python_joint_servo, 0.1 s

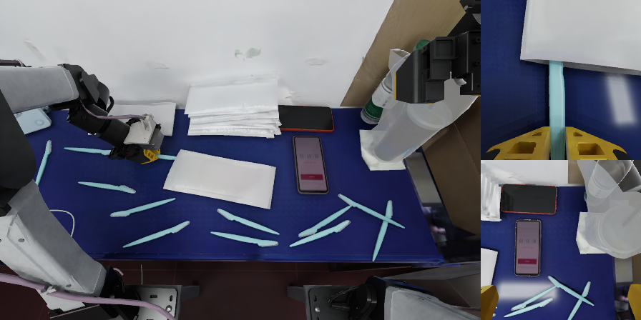R joints -12 78 98 -83 -6 -11, 283 -271 300, 47 1 -88, 2 -100 0, 94. L joints 14 119 78 -63 32 116, 334 224 19, -8 -56 -83, -99 14 0, 9. Camera 52 -1 541, 45 1 -89, 0 -100 -1
right.servo_j([-0.202, 1.358, 1.708, -1.444, -0.098, -0.190])
right.gripper.move(0.094)
left.servo_j([0.246, 2.083, 1.370, -1.107, 0.554, 2.028])
left.gripper.move(0.009)

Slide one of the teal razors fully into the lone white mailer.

left.servo_j([0.164, 2.076, 1.352, -1.086, 0.571, 1.987])
left.gripper.move(0.000)
